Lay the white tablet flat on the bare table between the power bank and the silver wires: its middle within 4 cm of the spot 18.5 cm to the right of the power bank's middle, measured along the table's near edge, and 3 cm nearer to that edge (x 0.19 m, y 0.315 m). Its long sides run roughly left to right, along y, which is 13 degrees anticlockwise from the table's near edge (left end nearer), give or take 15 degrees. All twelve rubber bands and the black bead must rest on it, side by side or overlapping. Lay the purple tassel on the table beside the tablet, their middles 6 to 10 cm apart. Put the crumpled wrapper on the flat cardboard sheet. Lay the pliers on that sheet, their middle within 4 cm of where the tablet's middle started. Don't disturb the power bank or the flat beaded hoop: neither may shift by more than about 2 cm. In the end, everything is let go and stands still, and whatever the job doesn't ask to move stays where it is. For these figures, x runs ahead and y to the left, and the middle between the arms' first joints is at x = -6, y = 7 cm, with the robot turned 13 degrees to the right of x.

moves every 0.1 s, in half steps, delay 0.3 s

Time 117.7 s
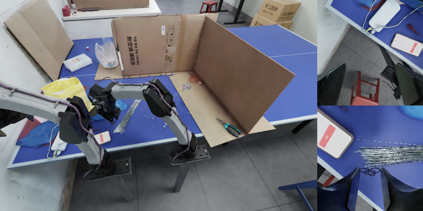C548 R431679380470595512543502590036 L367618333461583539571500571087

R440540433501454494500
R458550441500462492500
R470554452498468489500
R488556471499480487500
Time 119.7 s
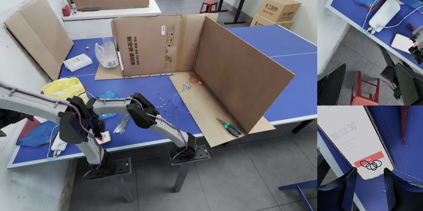C548 R416690363473596502508500600046 L367618333461583539571500571087

R489422502504500517494
R487420503504500519495
R489426502504500517500
R489432502504500517500
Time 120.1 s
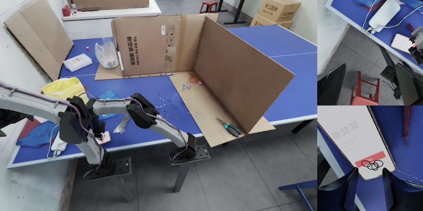C548 R416690363474596502507500600041 L367618333461583539571500571087

R491438502503500515500
R491442502503500515500
R491448502503500513500
R494466501502500509500
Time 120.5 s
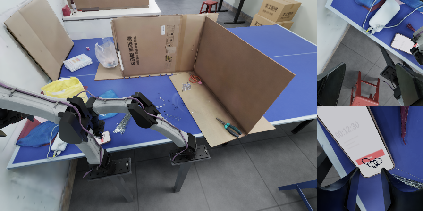C548 R415687363472596502507499600037 L367618333461583539571500571087

R496488501
R498504502
R500508500
R498508500
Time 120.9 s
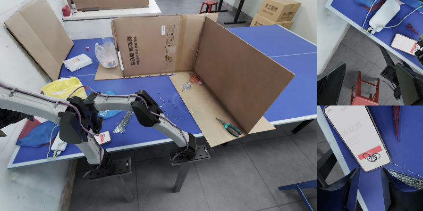C548 R414679363466594503507499600037 L367618333461583539571500571087

R500508500
R498506502
R500506502
R500506502
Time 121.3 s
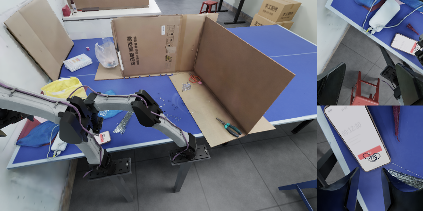C548 R414679363466594504507499600037 L367618333461583539571500571087

R500506500
R500506500
R500506500
R506506512498506498500
R523508544497518497500
R549508591495538495500
R584510642492560492500
R618494685489582493500
R645478701488598497500
R669470695490608498500
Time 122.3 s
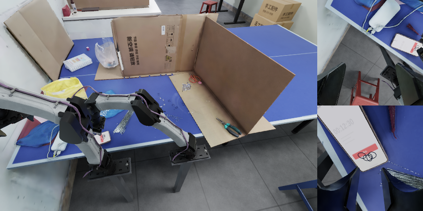C548 R418683369470595504514500599037 L367618333461583539571500571087

R690474675488614497500
R706484648488616497500
R713490619487616495500
R705490590489610495500
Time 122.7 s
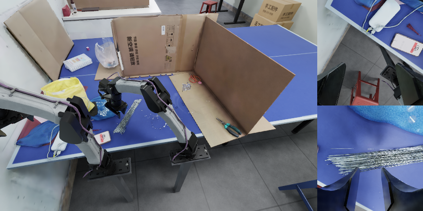C548 R443685401479597510560505580037 L367618333461583539571500571087

R686488565491602496500
R661488539493588496500
R628488523497572495500
R584486511499550496500
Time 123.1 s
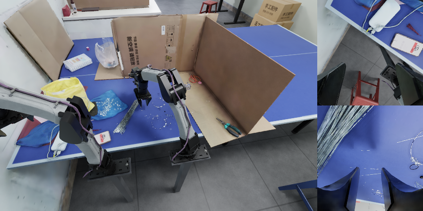C548 R477686422489599510594507532037 L367618333461583539571500571087

R542484506501530496500
R520484503503516497500
R514484501503510497500
R514484501503508497500
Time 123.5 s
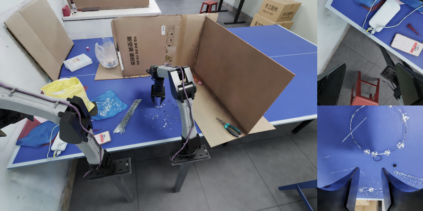C548 R496687426493599509600507499037 L367618333461583539571500571087

R515484499503508495500
R515484499503508495500
R515486499503506497500
R513490499501504496500
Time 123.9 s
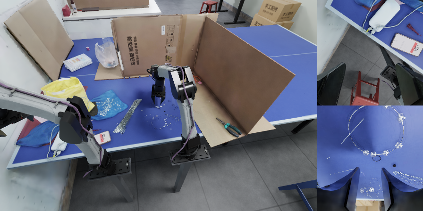C548 R497687427493599509600507496037 L367618333461583539571500571087

R507498497
R507502497
R505502497
R503502497
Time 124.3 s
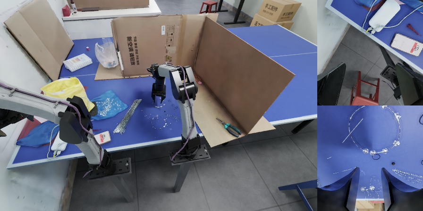C548 R497684427494599512600507495037 L367618333461583539571500571087

R503502497
R503502497
hold
hold
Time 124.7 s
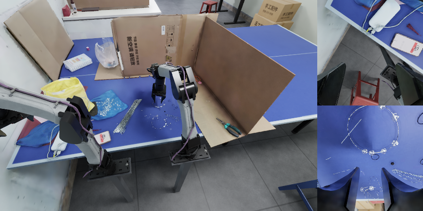C548 R498684427495599512600506494037 L367618333461583539571500571087

hold
hold
hold
R501524496494500499500
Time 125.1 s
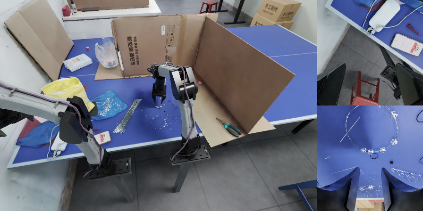C548 R498684427495599511600505494037 L367618333461583539571500571087

R500540492489500495500
R502554490485500494500
R501558488485500494500
R503552488487500495500
R500542490489500495500
R500540490489500495500
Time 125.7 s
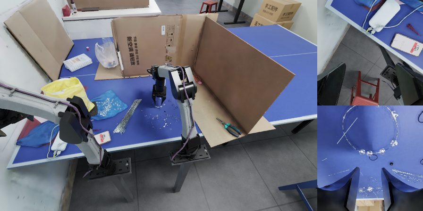C548 R498688426497600508600504494037 L367618333461583539571500571087

R500544490489500495500
R500542490489500495500
R500538490491500496500
R500536490491500496500
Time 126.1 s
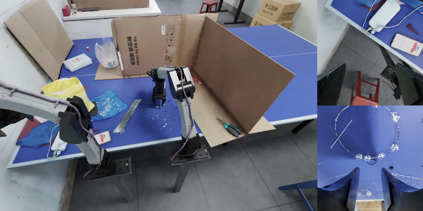C548 R499692425499600504600502494037 L367618333461583539571500571087

R500532492493500496500
R499530494492500498500
R499526494494500499500
R499524494
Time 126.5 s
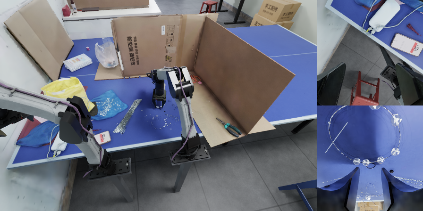C548 R499695424500600501600500493037 L367618333461583539571500571087

R499522496
R499522496
R499520496
R498512498
R498506500
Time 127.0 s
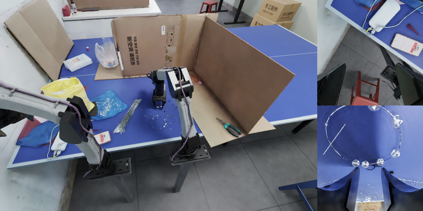C548 R499696424500600500600500493037 L367618333461583539571500571087

R496506499
R498506500
R498506500
R498506500
R498506500
R498506500
R498506500
R498506500
R498506500
R498506500500500500495
R498506500500500500495
R496506499500500500492
R498506498498500500492
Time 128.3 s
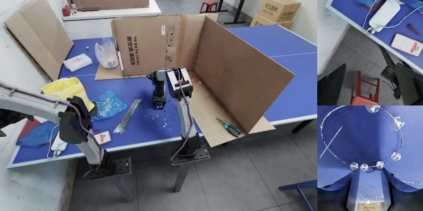C548 R500697423501600498600499493036 L367618333461583539571500571087

R498506498498500500492
R498504498498500500492
R498506498498500500492
R498506498498500502492
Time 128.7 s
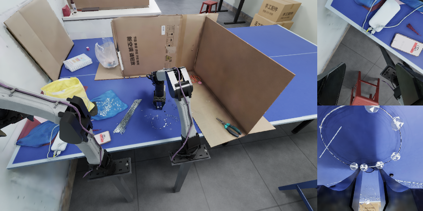C548 R500697423501600498600499493026 L367618333461583539571500571087

R498506500500500502492
R497506497500500502492
R497506497498500500493
R497506495498500500495
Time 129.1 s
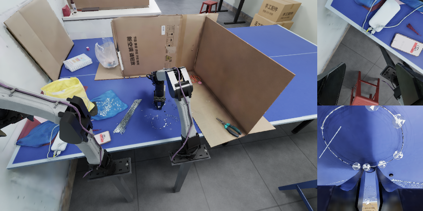C548 R500697423502600498600498493017 L367618333461583539571500571087

R498504498498500500506
R501496494502500502500
R502486492503500503500
R499470494509500504500
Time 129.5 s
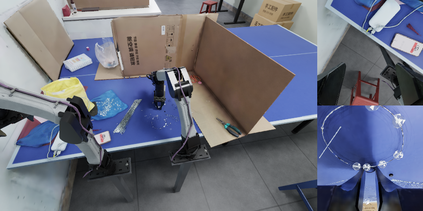C548 R500697423502600498600498493017 L367618333461583539571500571087

R499454496513500505500
R494426507519500508500
R492398519524500512500
R491400521524500512500
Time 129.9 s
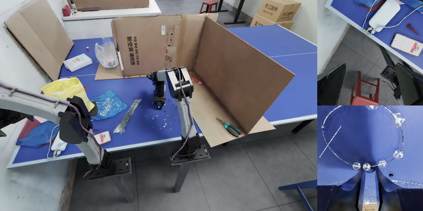C548 R500697423501600501600499493017 L367618333461583539571500571087

R492412517521500509500
R493432511515500507500
R494446507511500505500
R496448507509500504500
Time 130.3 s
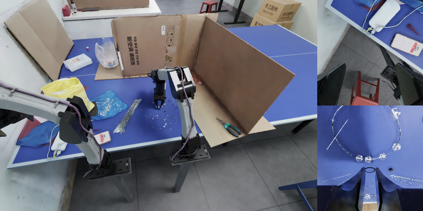C548 R499692424498600507600502493017 L367618333461583539571500571087

R496448507509500504500
R497450505509500504500
R496458507509500504500
R497472505505500503500
R500490502
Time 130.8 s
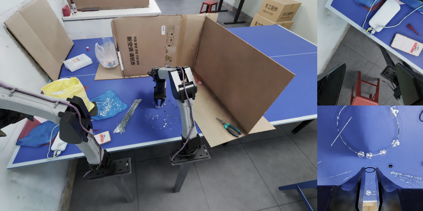C548 R499689425497600509600504493017 L367618333461583539571500571087

hold
R499506496
R498506500
R498506500
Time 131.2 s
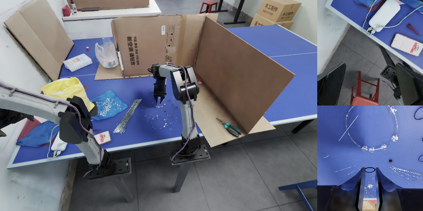C548 R499684426495599513600506493017 L367618333461583539571500571087

R500506500
R498506500
R498506500
R498506500
R500506500
R500506502
R481502494502490500500
R462498487504482501500
R439494478508470502500
R420490471510460502500
R415488470513456505500
R415484470515456506500
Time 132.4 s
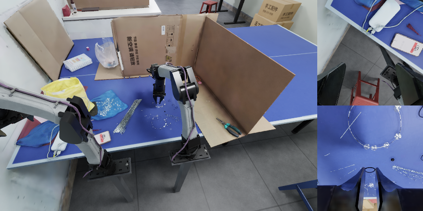C548 R496684424495599512600506496017 L367618333461583539571500571087

R418482473515456507500
R418482473517456508500
R416482473517456508500
R412480474517456508500
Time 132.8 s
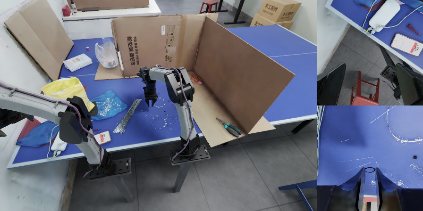C548 R483684417492599512598506517017 L367618333461583539571500571087

R412480474516456510500
R409484475516456510500
R415492470514456509500
R413498468513456507500
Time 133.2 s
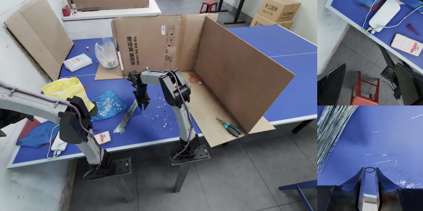C548 R471683410487598514592507538017 L367618333461583539571500571087

R413504466511456507500
R412508463511456505500
R414510462509456504500
R415508460511456507500
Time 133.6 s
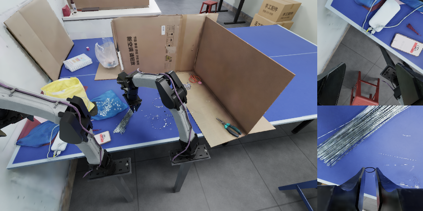C548 R458680403481597515582507557017 L367618333461583539571500571087

R415508458511458507500
R418508456511458507500
R416508456511458507500
R416508454509458506500
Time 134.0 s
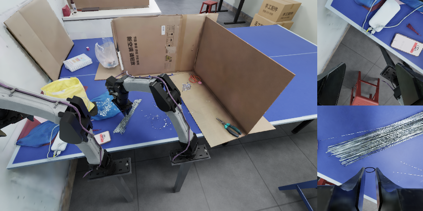C548 R446680395476596514568507573017 L367618333461583539571500571087

R417510450509458506500
R421510449509456506500
R427514444509456504500
R427516442509456504500
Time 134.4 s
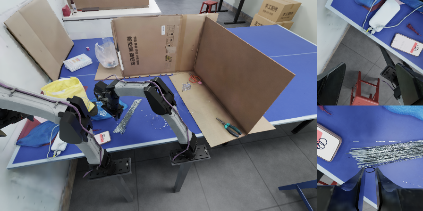C548 R434680386471595512552505585017 L367618333461583539571500571087

R429518441508458502500
R432522439508458502500
R437528436506458499500
R443534436507458497500
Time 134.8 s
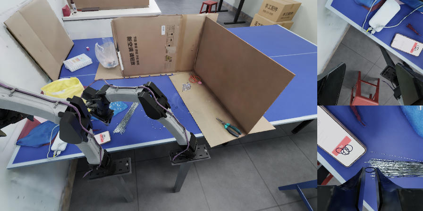C548 R422680377465593509534503594017 L367618333461583539571500571087

R455542447505464495500
R469546458504470493500
R487548476502480490500
R498548489500486490500
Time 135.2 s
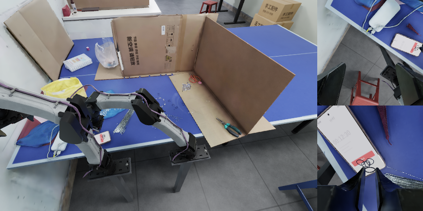C548 R412682367462592505515501599017 L367618333461583539571500571087

R503542495500492490500
R503536497500492492500
R499528496501494496500
R499524496501494496500
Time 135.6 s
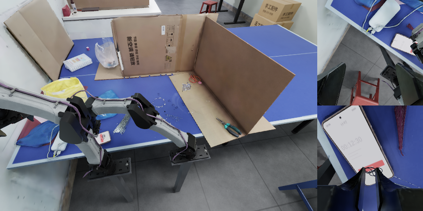C548 R410687363465594502507500600017 L367618333461583539571500571087

R498522498500494498514
R498522498500494498510
R498522498500494498506
R498522498500494498500
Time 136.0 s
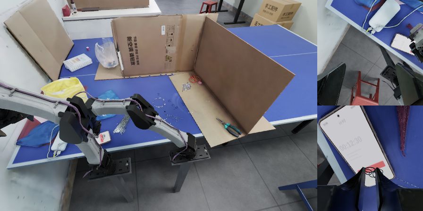C548 R410688363467594502506500600018 L367618333461583539571500571087

R498522498500494498500
R498522498
R498518498
R494496499502498502500
